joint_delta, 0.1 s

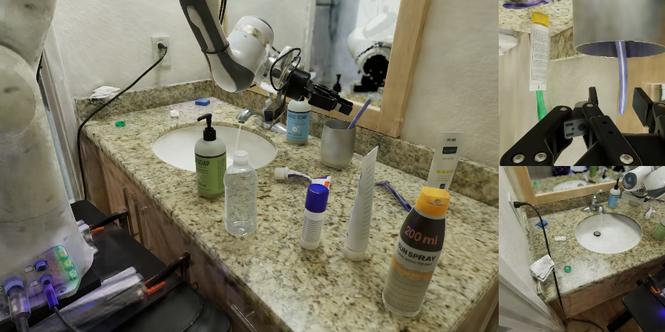R joints -14 24 13 -117 -100 117 133, 657 -207 154, 38 -86 -34, 91 41 -4, 41. Camera -100 -578 400, 66 60 -45, 68 -73 1

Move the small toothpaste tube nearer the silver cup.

R501496501497503499497499
